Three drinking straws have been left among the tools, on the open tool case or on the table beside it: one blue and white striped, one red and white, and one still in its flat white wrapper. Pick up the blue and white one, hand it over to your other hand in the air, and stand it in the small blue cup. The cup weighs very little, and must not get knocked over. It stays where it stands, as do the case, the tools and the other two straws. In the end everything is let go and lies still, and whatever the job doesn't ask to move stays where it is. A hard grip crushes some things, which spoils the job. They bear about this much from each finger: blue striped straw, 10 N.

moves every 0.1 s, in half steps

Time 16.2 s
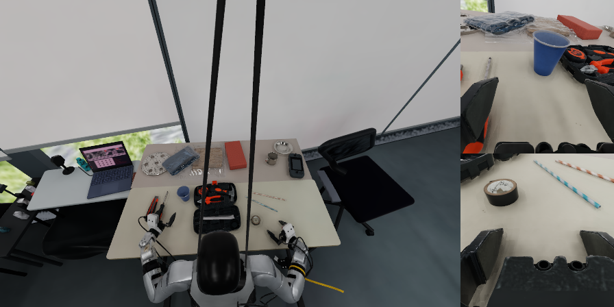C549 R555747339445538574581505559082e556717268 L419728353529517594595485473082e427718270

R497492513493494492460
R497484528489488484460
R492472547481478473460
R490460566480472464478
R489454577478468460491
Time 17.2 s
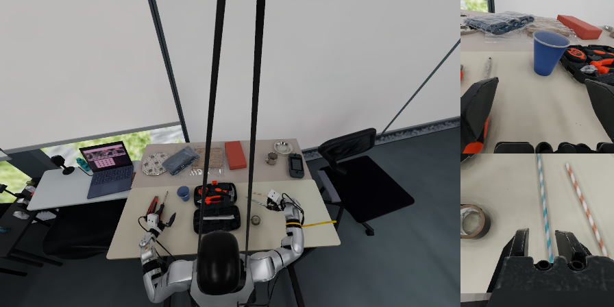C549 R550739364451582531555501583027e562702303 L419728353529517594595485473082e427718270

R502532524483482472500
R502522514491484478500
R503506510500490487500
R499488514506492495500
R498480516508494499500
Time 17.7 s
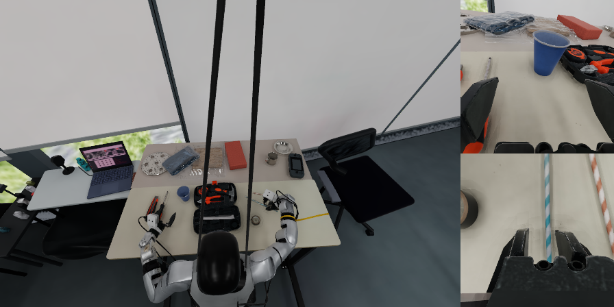C549 R551746364459589519550505587027e558701310 L419728353529517594595485473082e427718270

R497478518510496500500
R494478518510496500500
R494478518510496500500
R496480515510496500500
R498486509507498500500
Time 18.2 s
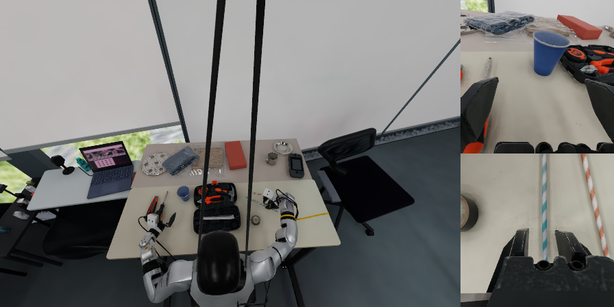C549 R550744365459589520548502588027e557700310 L419728353529517594595485473082e427718270

R501492506
R503496502
hold
hold
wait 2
R500506503
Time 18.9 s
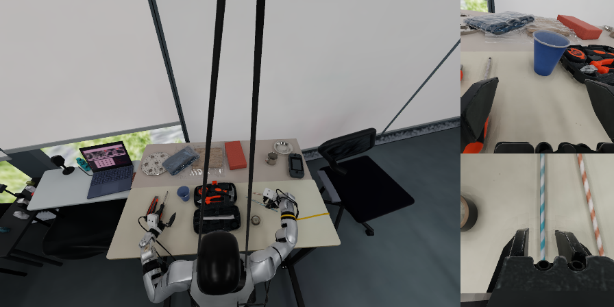C549 R550743366459589521548501588027e558700310 L419728353529517594595485473082e427718270

R499512504
R498514503
R494518501498496499500
R494520501
R496518499
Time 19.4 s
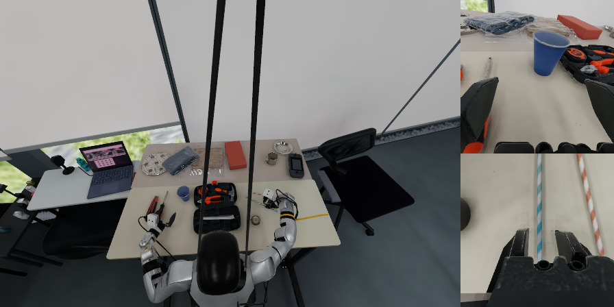C549 R550745367459588522548500588027e556701311 L419728353529517594595485473082e427718270

R497518498
R496516499
R496518499
R497516498
R497512498
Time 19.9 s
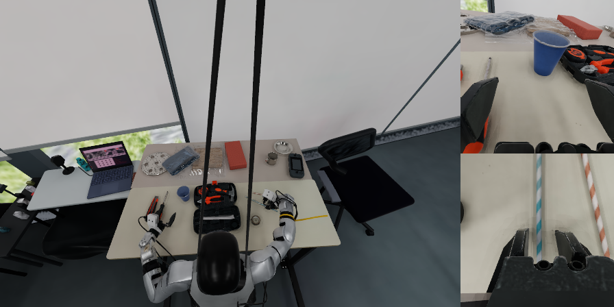C549 R550748367459588522548500588027e555701312 L419728353529517594595485473082e427718270

R494508498
R494506498
R494506498
R494506498
R494506498
R495506496
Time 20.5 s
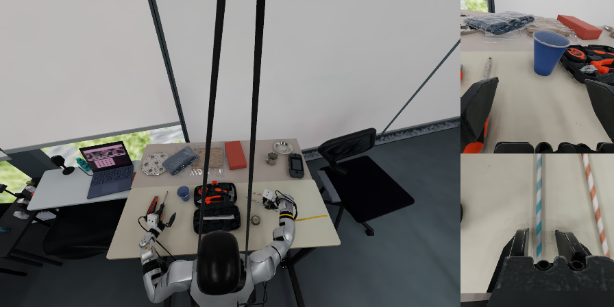C549 R550748367459588522547500588027e555701312 L419728353529517594595485473082e427718270

R498506496
R498504496
R498506496
R498504496
R500504497
R500504497
R500504497
R500504497
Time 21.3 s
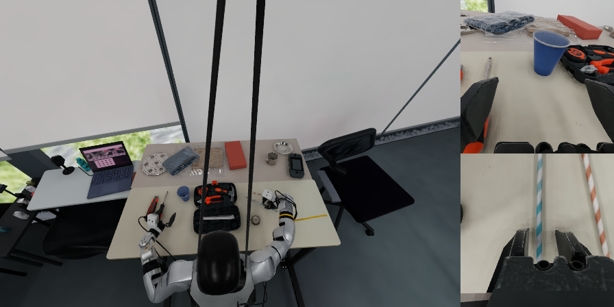C549 R550748367459588522547500588027e555701312 L419728353529517594595485473082e427718270

R500504497497500500480
R500504497497500500480
R501504496497500500491
R501504496
R501504496
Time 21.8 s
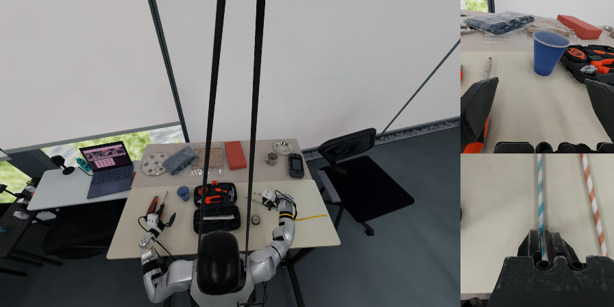C549 R550748368459588522547499588006e555701312 L419728353529517594595485473082e426718270

R501504496
R498476496504504508500 L506476499498504496460
R495450496509506514500 L510452500497508490460
R473406499521510529500 L538422499498514483468
R453368509532512537500 L563406500497518478487
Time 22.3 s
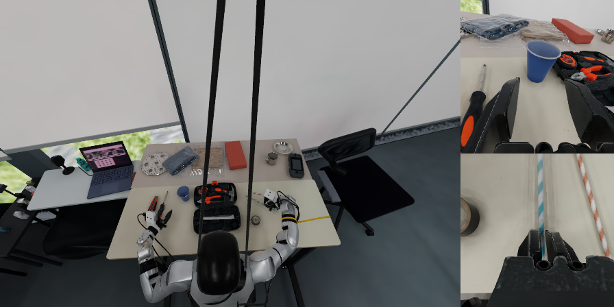C549 R548741365452584527551501586005e559702307 L422720353534518592593480469039e424716271

R422362506536514542500 L590406501497522475500
R402368503537516544500 L603416501495522474500
R388386498538516542500e506524466 L614430502492522474500
R382398493538516542500e489538479 L619440503491524476500
R376416488537514541500 L623452504491524476500
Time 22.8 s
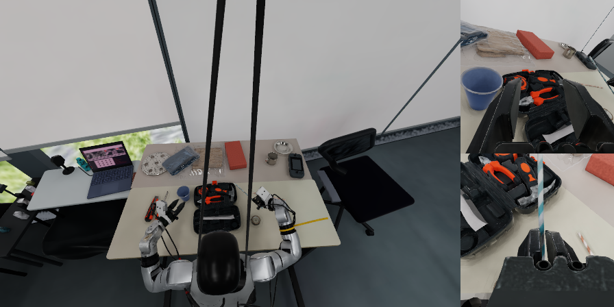C549 R525721364435556551561499579005e559708299 L443702355550512586583463458037e424716279

R374428487535516540500 L625462505491524476500
R378442485535516537500 L630470511491526476500
R378452485533516536500 L629474516491526476500
R391464485530514530500 L616484523490524480500
R403472486528514526500 L601490527491520483500
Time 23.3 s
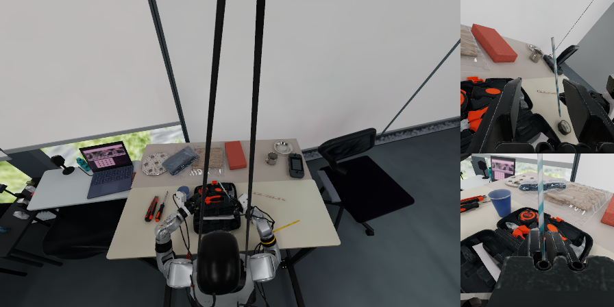C549 R496712361430523567569502572005e543724297 L469695359564505577567448448037e431718293

R432480491522510517500 L571496526494514488500
R449482494519506512500 L551500522496512489500
R472486497512504504500 L526502515498506496500
R487490497506502502500 L515500507
R497494498 L509496502
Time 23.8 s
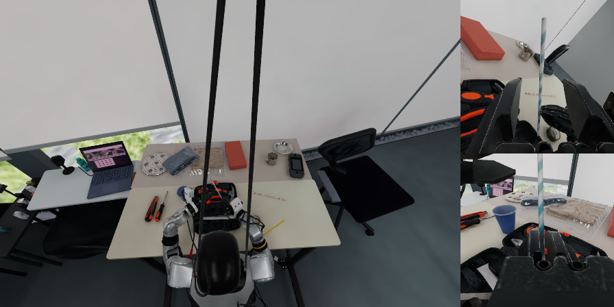C549 R488711360432513572572501569005e536727294 L476695362568504573562442446037e435719298

R497492498 L507494500
R497492498 L507494500
R497492498 L508494499
R498492499 L507496500
R498494499 L506498499
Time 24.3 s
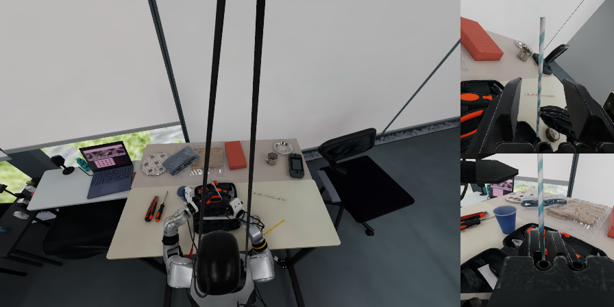C549 R488710360431513572572501569005e536727294 L477694362569504573561443445037e435719299

hold
hold
hold
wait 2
L510504507500500500485
L521506516501500498485
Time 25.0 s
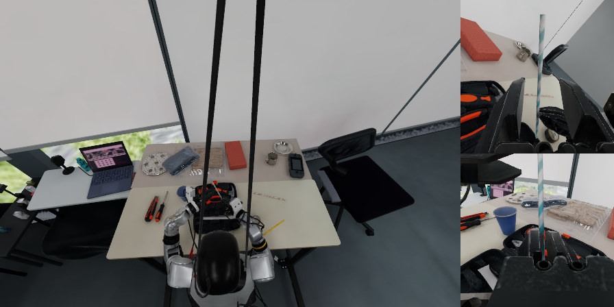C549 R488710360431512572572501569005e536727294 L478694363569503572560443445027e436719299

L528510526501498498492
L531510531
L525508527
L518508519
L510506510498500499484
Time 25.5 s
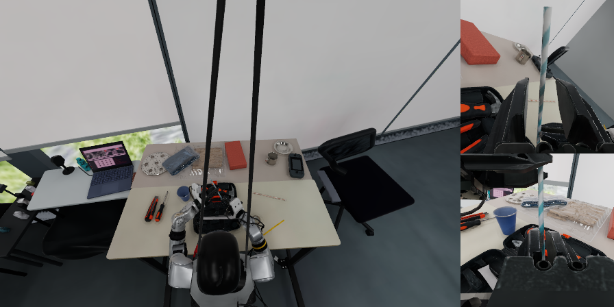C549 R488710360431512572572501569005e536727294 L484696368568502573561442445019e440719302

L505502504498500499484
L502500501500500500492
hold
hold
hold
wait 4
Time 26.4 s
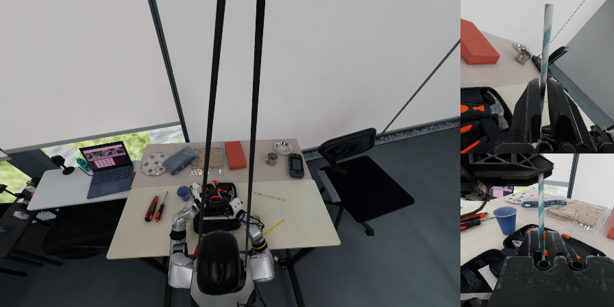C549 R488710360431512572572501569005e536727294 L484696368568502573561442445005e440719303

R500500500500500500525
R500500500500500500525
R500500500500500500514
hold
hold
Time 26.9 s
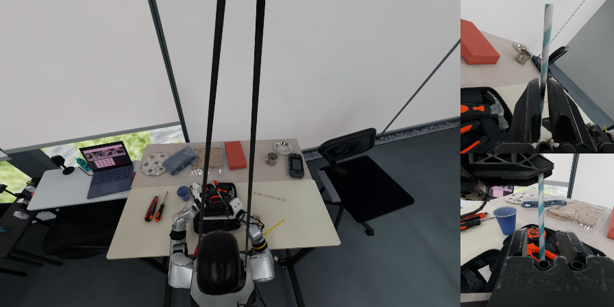C549 R488710360431512572572501569030e536727294 L484696368568502573561442445005e440718303

hold
hold
R511498489500500500540 L479490514501498508500
R521498479500500500540 L459480527501494518500
R539498462500500500538 L428472545501490531500
R548494451499498502518 L407468555501490538500
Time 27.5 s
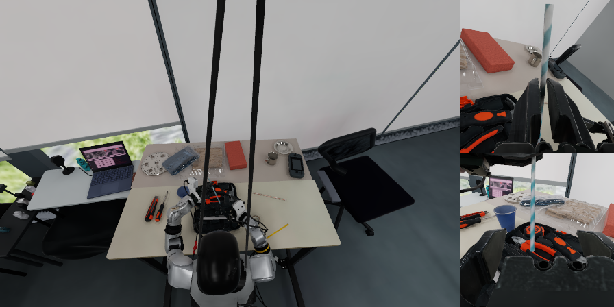C549 R492710356432512572573500568078e539728290 L476691374564510576571454446005e435711308

R546490450500498500507 L394470563500488543500
R541488456 L389480569499486544500
R529494469 L388498571499486544500
R521496479 L381508573498484546500
R511500489e523490483 L392522566500484543500
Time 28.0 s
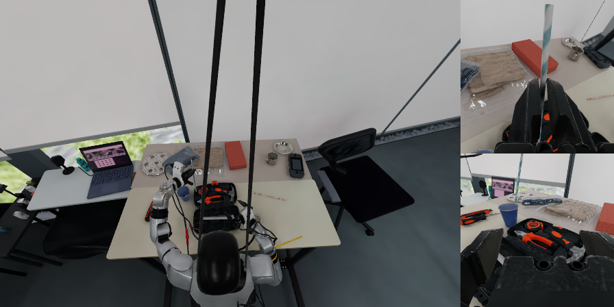C549 R499707349432511572573500569081e543727282 L455686388553526581585480451005e426691313

R506502492e524490488 L403534557501486538500
R501504496 L430536539501490528500
R501506498 L447528527501492521500
R501508498 L473514512501496511500
R503510500 L488502506
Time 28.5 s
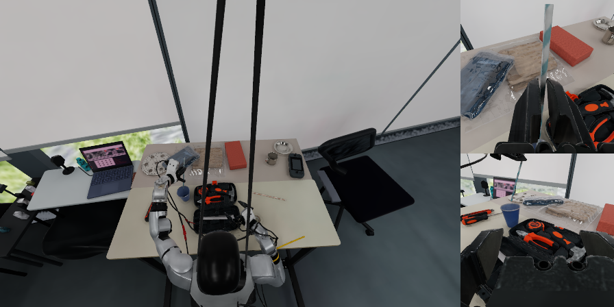C549 R500707347431511572572500570081e546726281 L441693396541536584590498457005e428685316

R502508501 L496494502
R502504501 L496494502
L497492500
L497492500
L497492500
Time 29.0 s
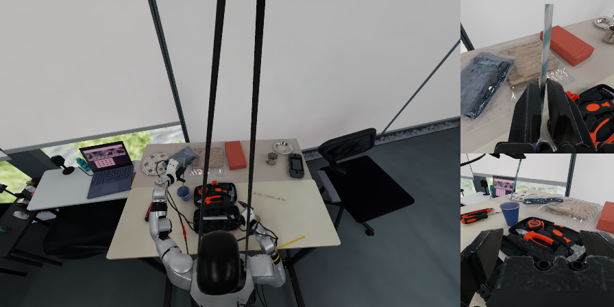C549 R500708347431511572572500569081e546726281 L441693396541536584590499457005e428685316

L497494500
L497496500
hold
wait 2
L498514499
L498528496
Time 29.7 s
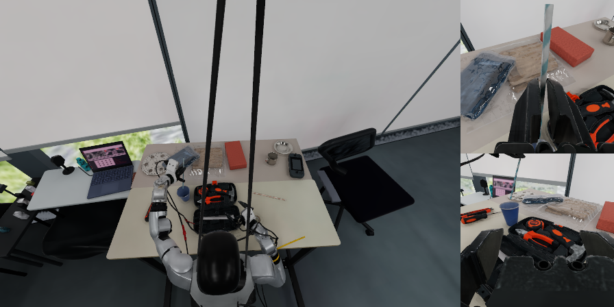C549 R500708348431512572572500569081e546726281 L440693396541536584590499457005e427686315

L497550490501500498500
L497562490
L500564490
L502560491505502496500
L503554492505502496500
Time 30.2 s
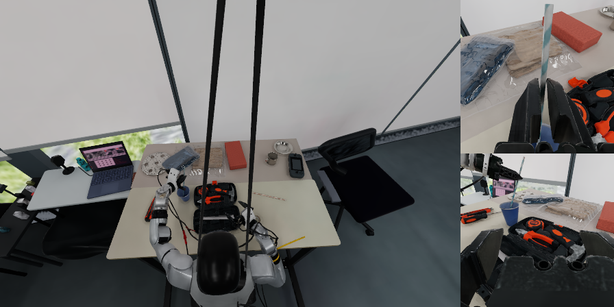C549 R500708348431512572572500569081e546726281 L439709393540536584590499457005e426695311

L503546492505500496500
L501534496
L501526496
L501512498
L500510497
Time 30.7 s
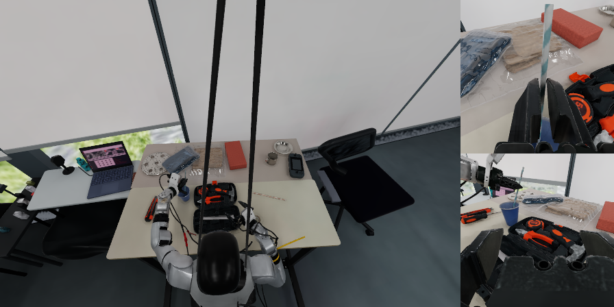C549 R500708348431512572572500569081e546726281 L439714393541534585590499457005e426699309

L498506499
L500506497
L500506497
L501506498
hold
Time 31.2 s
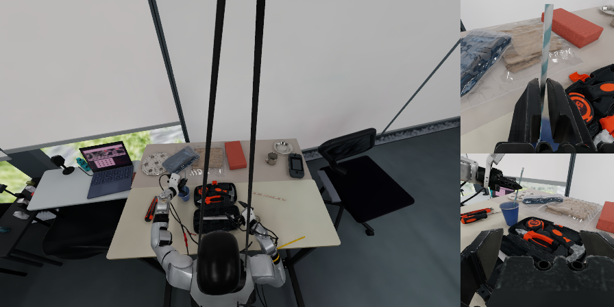C549 R500708348431512572572500569081e546726281 L439715392541534585590499457005e426700309

hold
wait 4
L500500500500500500525
L500500500500500500525
L500500500500500500515
hold
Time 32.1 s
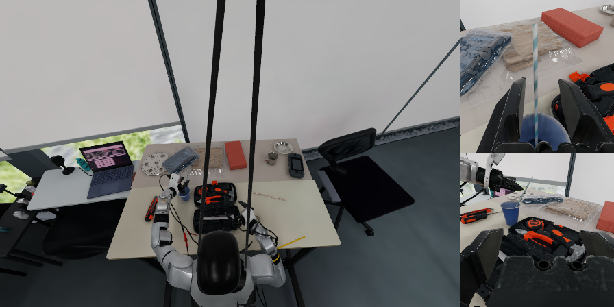C549 R500708348431512572572500569081e546726281 L439715392541534585590499457029e426700309

hold
hold
hold
L487486475500500500540
L474474448500500500540
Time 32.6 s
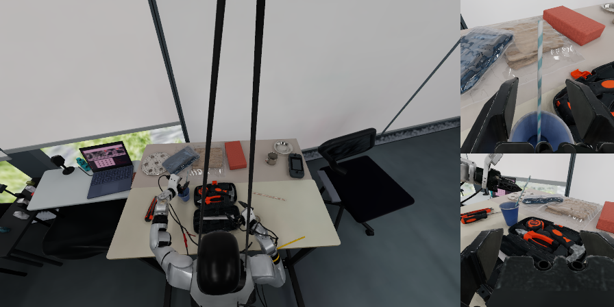C549 R500708348431512572572500569081e546726281 L437715390539535585591499458052e424700307

L467454424501502498538
L470440417504504495520
L478446433505504496508
L488454453505504496500
L495468476504502495500
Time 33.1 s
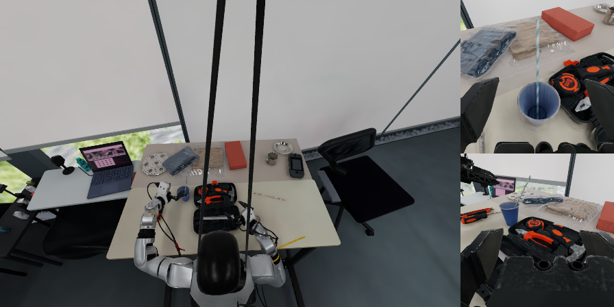C549 R500708348431512572572500569081e546726281 L431708376540535585590499457081e415698294

L496482489
L498492496
L497496498
L497498498
L494498498
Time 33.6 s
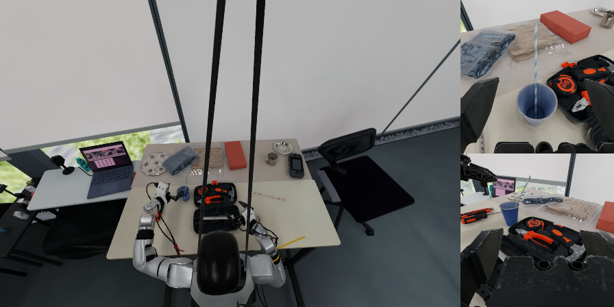C549 R500708348431512572572500569081e546726281 L430706375541533585590499457081e415698293

L496498499
hold
hold
hold
hold
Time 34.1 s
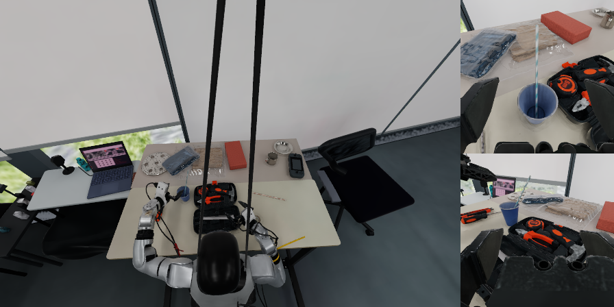C549 R500708348431512572572500569081e546726281 L430706375541533585590498457081e415698293

hold
hold
hold
hold
hold
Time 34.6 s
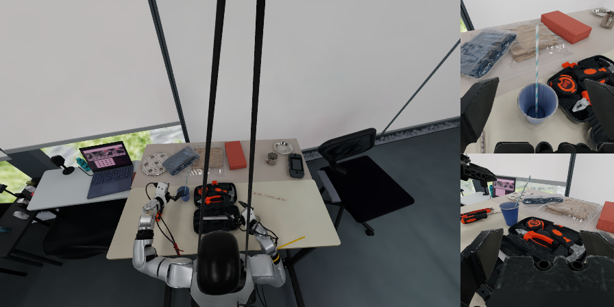C549 R500708348431512572572500569081e546726281 L430706375541533585590498457081e415698293

hold
hold
hold
hold
hold
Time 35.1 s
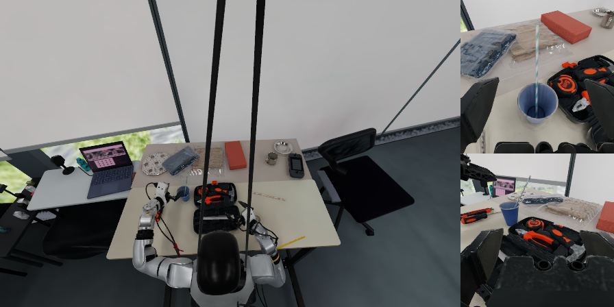C549 R500708348431512572572500569081e546726281 L430706375541533585590498457081e415698293

done
